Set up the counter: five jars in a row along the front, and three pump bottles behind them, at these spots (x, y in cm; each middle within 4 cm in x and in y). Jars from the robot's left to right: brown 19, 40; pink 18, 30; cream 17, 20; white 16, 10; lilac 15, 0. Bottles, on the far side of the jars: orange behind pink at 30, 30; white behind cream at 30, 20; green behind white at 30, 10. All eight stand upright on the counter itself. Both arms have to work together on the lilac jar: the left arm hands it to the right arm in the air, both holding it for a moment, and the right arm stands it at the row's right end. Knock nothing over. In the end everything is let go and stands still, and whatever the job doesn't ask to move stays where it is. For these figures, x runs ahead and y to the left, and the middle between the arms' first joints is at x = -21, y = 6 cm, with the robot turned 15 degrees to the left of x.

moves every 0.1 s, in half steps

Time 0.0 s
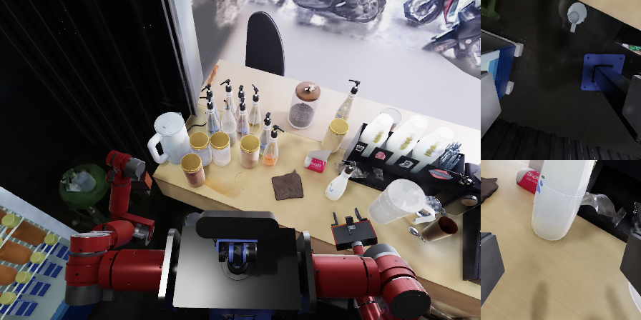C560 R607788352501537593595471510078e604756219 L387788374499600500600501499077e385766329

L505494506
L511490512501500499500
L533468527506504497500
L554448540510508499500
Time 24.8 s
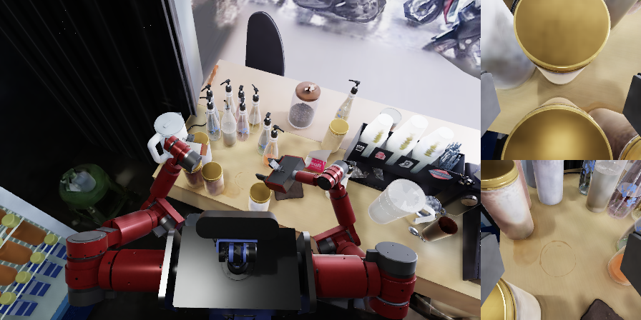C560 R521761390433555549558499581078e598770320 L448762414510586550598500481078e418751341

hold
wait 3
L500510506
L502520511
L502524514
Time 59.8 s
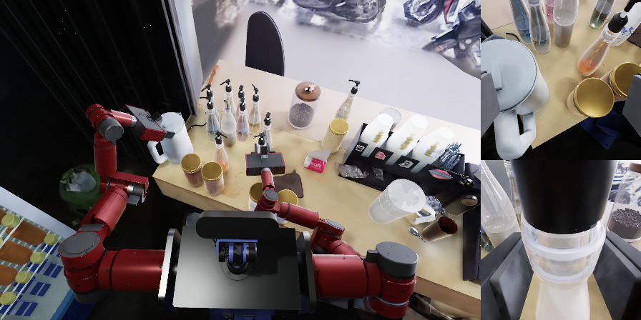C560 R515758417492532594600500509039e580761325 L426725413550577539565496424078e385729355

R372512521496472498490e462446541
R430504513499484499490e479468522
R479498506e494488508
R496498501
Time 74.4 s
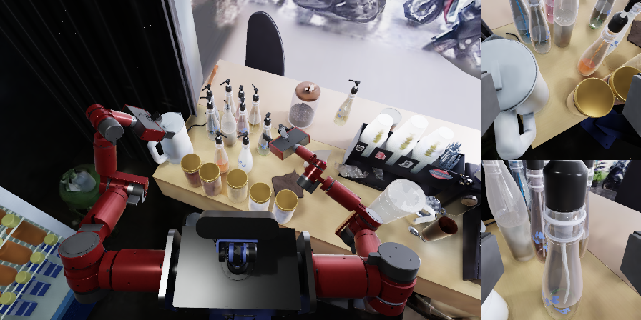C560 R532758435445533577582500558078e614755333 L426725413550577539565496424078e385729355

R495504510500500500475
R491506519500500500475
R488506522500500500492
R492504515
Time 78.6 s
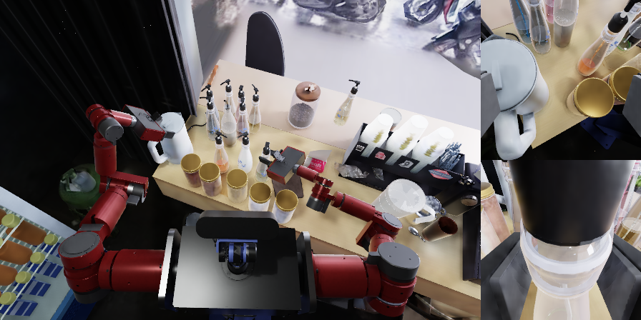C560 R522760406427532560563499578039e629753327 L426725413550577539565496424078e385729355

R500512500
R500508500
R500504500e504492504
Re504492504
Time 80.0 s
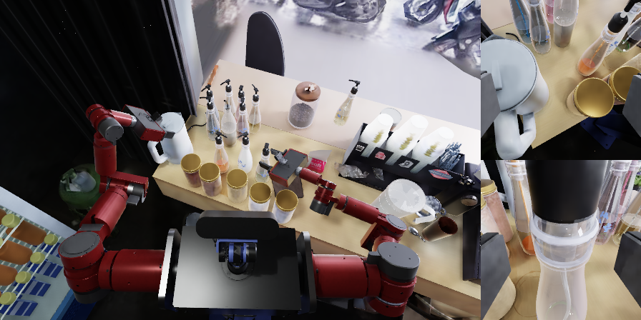C560 R524761403426532559563500578069e632753325 L426725413550577539565496424078e385729355

R540474490503504503508
R560458485505506506500
R566456485510508510500
R566456488512510513500
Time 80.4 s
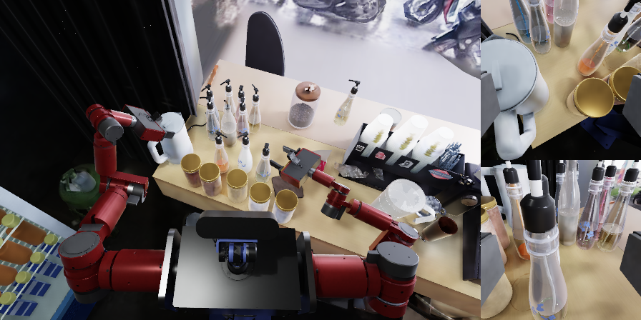C560 R537751400427524565566499575078e641754316 L426725413550577539565496424078e385729355

R564462490511512515500
R564460492512512516500
R560462494515512516500
R557466496515514516500
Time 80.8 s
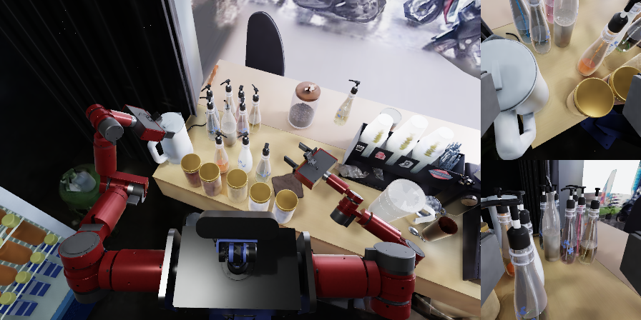C560 R550742399432507573573499568078e644760303 L426725413550577539565496424078e385729355

R551470496514512515500
R548470496514512515500
R526486498507506507500
R504502499
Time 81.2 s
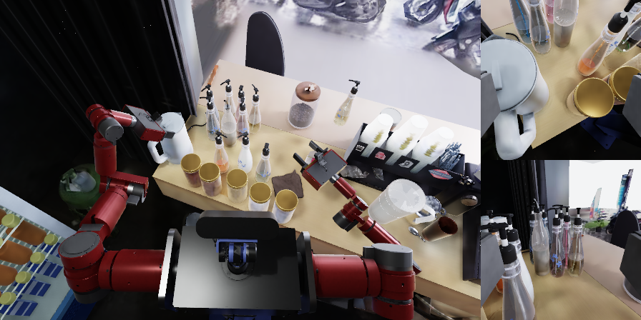C560 R558737399436496577577500564078e642765295 L426725413550577539565496424078e385729355

hold
hold
hold
hold
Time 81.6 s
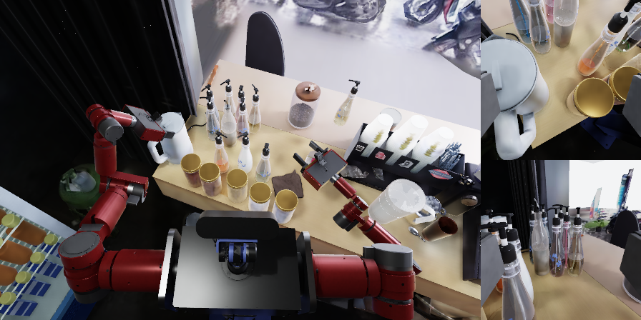C560 R558737399436496577577500564078e642765295 L426725413550577539565496424078e385729355

hold
hold
hold
hold
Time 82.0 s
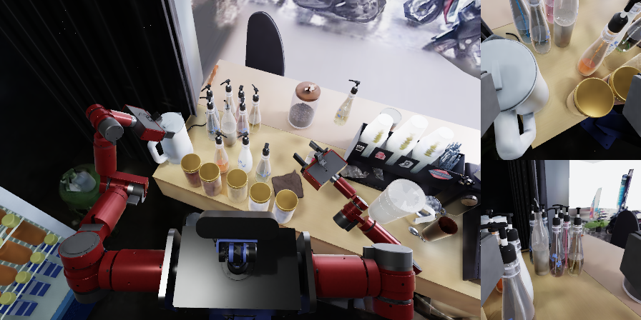C560 R558737399436496577577500564078e642765295 L426725413550577539565496424078e385729355

hold
hold
hold
hold
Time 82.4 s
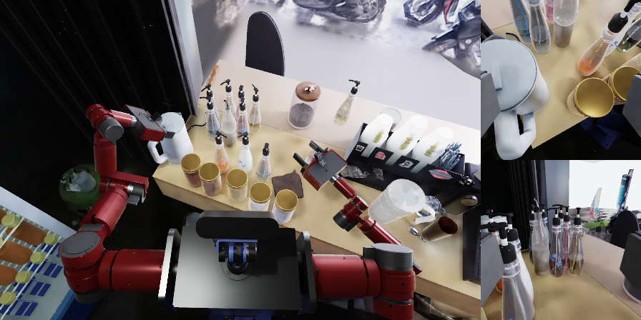C560 R558737399436496577577500564078e642765295 L426725413550577539565496424078e385729355

done
